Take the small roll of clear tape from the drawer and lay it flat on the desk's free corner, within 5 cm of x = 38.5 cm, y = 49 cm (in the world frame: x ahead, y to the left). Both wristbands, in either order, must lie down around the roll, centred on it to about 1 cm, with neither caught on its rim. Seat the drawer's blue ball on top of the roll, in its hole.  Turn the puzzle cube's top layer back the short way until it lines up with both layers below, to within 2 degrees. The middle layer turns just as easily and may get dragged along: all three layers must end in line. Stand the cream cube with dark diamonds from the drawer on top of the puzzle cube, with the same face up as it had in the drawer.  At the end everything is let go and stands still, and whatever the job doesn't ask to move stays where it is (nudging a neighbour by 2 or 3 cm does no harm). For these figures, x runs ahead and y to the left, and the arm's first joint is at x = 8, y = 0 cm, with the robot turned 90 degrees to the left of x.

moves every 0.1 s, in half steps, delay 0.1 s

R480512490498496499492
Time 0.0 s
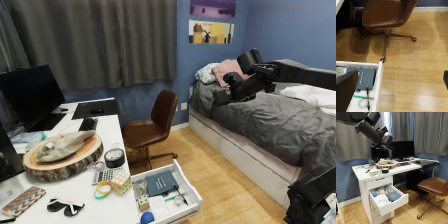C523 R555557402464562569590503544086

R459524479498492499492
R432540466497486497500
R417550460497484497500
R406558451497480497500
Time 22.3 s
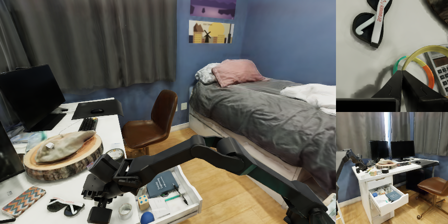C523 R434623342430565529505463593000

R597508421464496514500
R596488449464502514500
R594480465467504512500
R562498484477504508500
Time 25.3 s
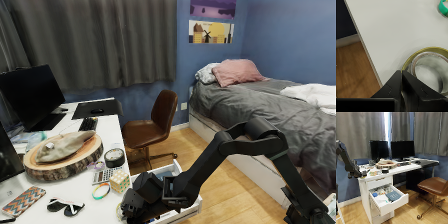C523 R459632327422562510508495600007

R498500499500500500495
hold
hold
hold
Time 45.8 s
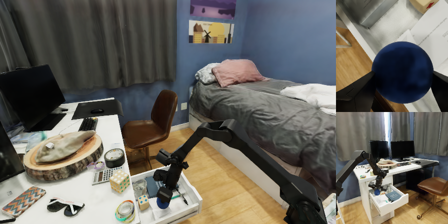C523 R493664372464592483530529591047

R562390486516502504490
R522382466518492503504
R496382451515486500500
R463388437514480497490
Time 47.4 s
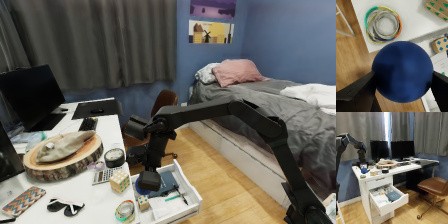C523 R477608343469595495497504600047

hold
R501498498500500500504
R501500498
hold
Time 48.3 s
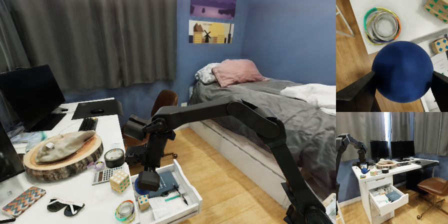C523 R476608343469595495496504600047

R432514470504492502500
R434526471504490502500
R441530474502492501490
R464536488
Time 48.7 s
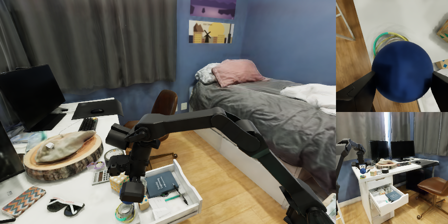C523 R464612337468595495490502600047

R483536493500498500504
R495536496
R498532499
R498520499
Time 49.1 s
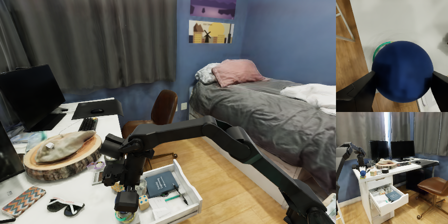C523 R460620336469595494489502599047

R499506502500500500490
hold
R502500501500500500504
hold
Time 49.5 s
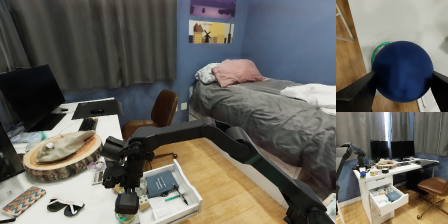C523 R460621336469595494489502599047

hold
R500500500500500500527
R500502500501500498527
R498500499500500500517
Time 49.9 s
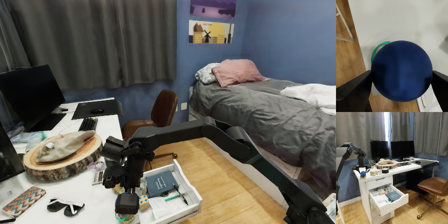C523 R460621336469595495489502599066

hold
hold
hold
hold
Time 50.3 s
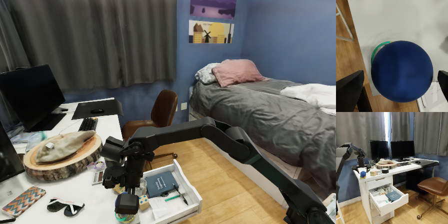C523 R460621336469595495489502599074

hold
R503488499
R506476502
R508458501
R510446502
R510450502
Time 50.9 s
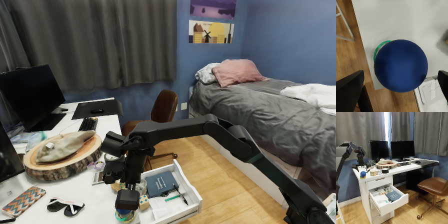C523 R461615336469595495489502599074

R508462501
R504482500
R502494501
hold
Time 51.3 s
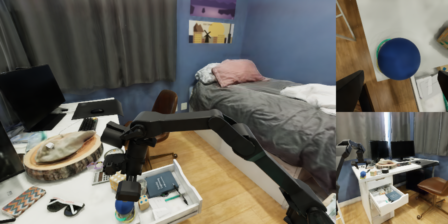C523 R463609336469595495489502599074

hold
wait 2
R516508502499502502505
R532516507500504504505
R557542519501510509500
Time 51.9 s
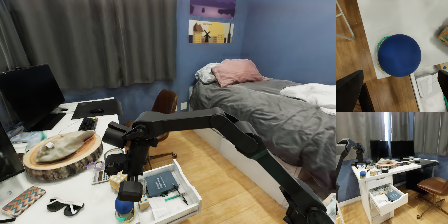C523 R465610336468595495489502599076

R572558529498514514500
R563584552500518517500
R545598566501520518500
R522606574502520516500
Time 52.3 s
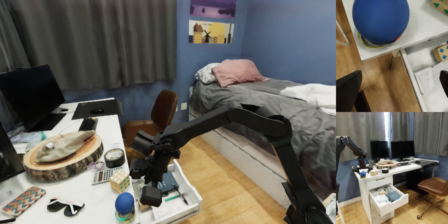C523 R477623344458591499499501600078

R507606578500520515500
R493606581501520513500
R487606581501520513500
R479602582502518512500
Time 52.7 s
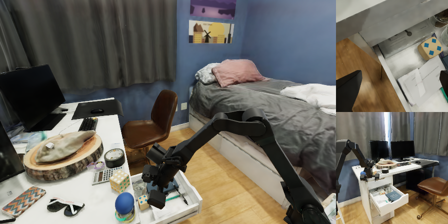C523 R478644360449586506513501599078

R475602583502518512500
R473592577502516512500
R475588572503516510500
R481564553501512507500
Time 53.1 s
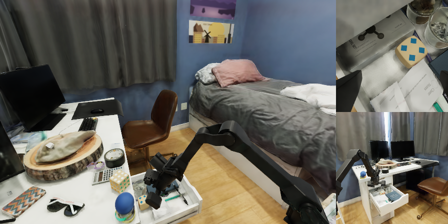C523 R474664376444582514525501597078

R486546540500510506500
R492520519
R498508506
hold
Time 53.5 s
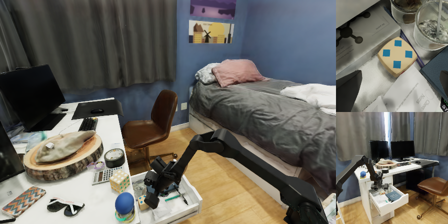C523 R472672383442580517530501595078

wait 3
R490510503
R480522507
R466536510
R458548513
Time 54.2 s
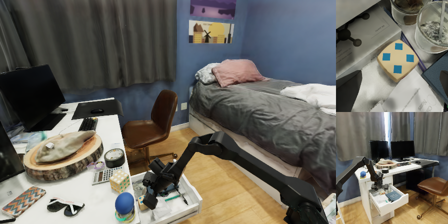C523 R469675383442580517530502595078

R463548511
R473544508
R483536506
R490532503
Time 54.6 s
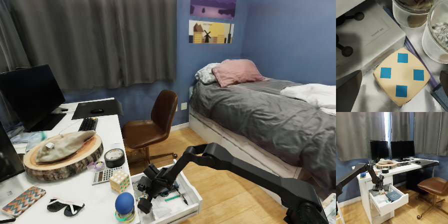C523 R463684385442580516530502596078

R495520502
R497514501
R498506499501500498480
R498502499501500498480
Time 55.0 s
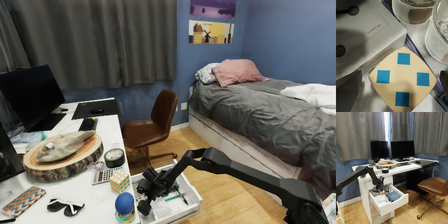C523 R461688386442580516530502595075

R500500500500500500487
R500500500500500500490
R502502501500500500490
R502502501500500500490
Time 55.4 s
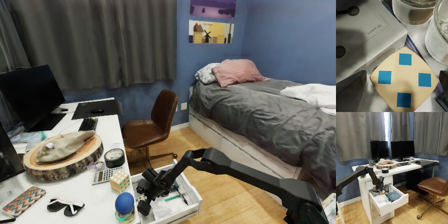C523 R461688385442580517530501595069

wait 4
R502482494
R505466489
R522440489
R534422490
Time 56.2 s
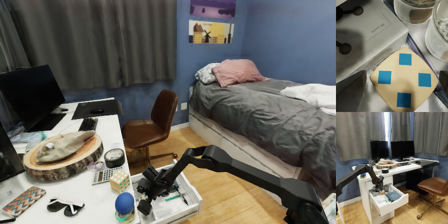C523 R463684384443581516530502595069

R561410499
R580404505
R574392504501502503490
R558382500503502503490
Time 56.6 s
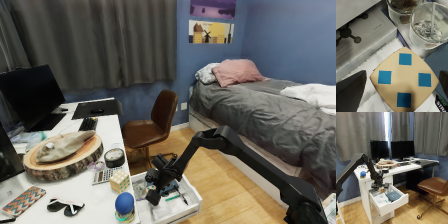C523 R476666384443580517531502595069

R540370497505500504490
R536370491503500503490
R527370487501498503490
R518368482500496504490
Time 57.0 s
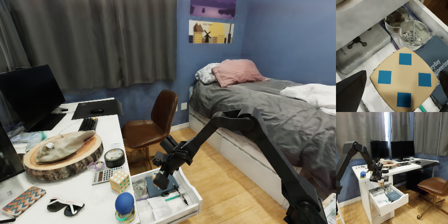C523 R484641384441579519531500595069

R501370472501492503490
R485374464502488501490
R449392449501480498490
R427410440499476497490
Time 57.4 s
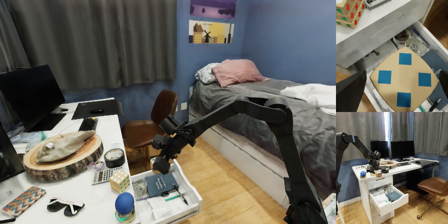C523 R482616378439578515525500597069

R411442438499476497490
R408464441497476497490
R429484458497482497490
R447490470499488497490
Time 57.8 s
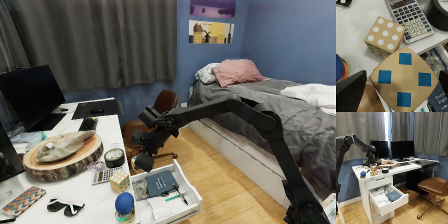C523 R465606366440580504508501600069

R475496488
R491496496
hold
hold
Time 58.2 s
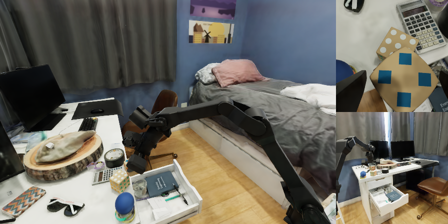C523 R460605363441581501505502600069

hold
R500496500
R500496500
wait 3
R480502501
R461504499
R435506500500498500490
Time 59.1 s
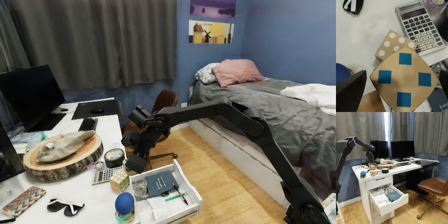C523 R458605363440580502505501600069

R420512500
R442522500
R470534499500498500490
R489528500
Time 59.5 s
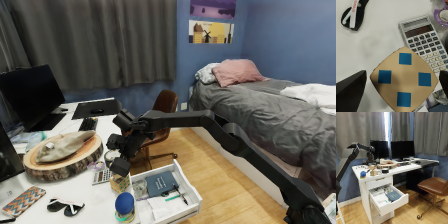C523 R446609362441581501503501600069

R496518500
hold
hold
hold
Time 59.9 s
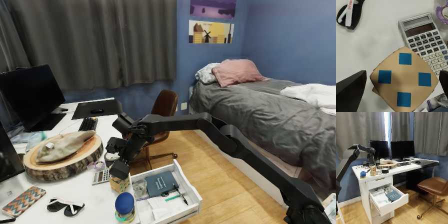C523 R445612363440580501503501600069

hold
R500500500500500500515
R500500500500500500515
R500500500500500500511
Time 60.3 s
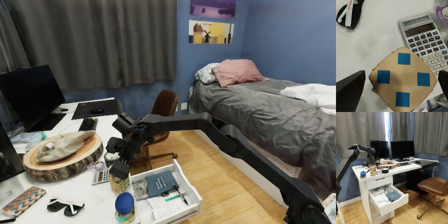C523 R445612363440580501503501600078

hold
hold
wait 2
R511488500
R520476499
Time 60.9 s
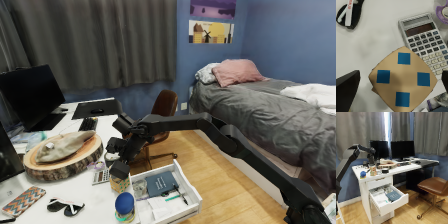C523 R445612363441581501503502600082

R543460496501506507500
R559448492500510515500
R572460488502520527500
R576468483504526538500
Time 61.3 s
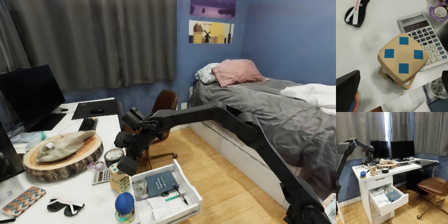C523 R455604361435576504508501600082

R562484484504524532500
R544488488504516523500
R517488496501508513500
R505496498
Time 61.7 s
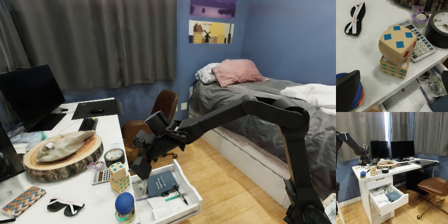C523 R465600359423562516521501598082

hold
hold
R499496502
hold
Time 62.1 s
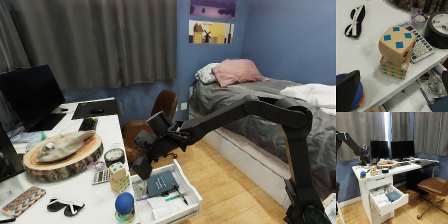C523 R466599359423561516522502598082

hold
hold
hold
hold
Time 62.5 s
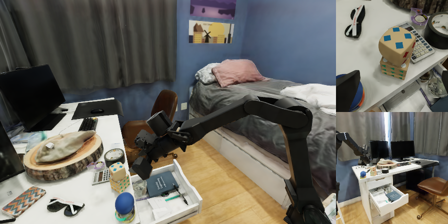C523 R465599359423561516522502598082

hold
hold
hold
hold
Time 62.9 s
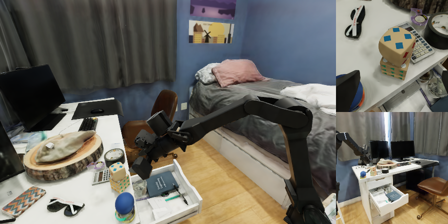C523 R465599359423561516522502598082

hold
hold
hold
hold
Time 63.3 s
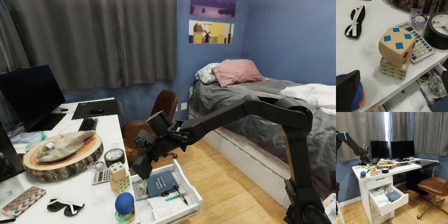C523 R465599359423561516522502598082

done
